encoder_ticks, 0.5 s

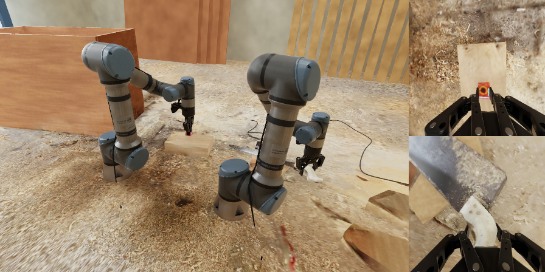R joints -112 -100 -128 -42 90 -56, 359 -589 29, 0 0 -100, 57 -82 0, 64. L joints -103 -89 -125 -57 90 -112, 373 79 113, 0 0 -100, 99 14 0, 28. Camera -758 -504 791, 80 34 -48, 39 -92 0
777,905,594,1574,3071,1406,64,873,1040,628,1401,3070,774,28

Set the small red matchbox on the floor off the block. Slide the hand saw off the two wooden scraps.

776,907,596,1572,3072,1403,24,872,1041,631,1398,3070,774,28
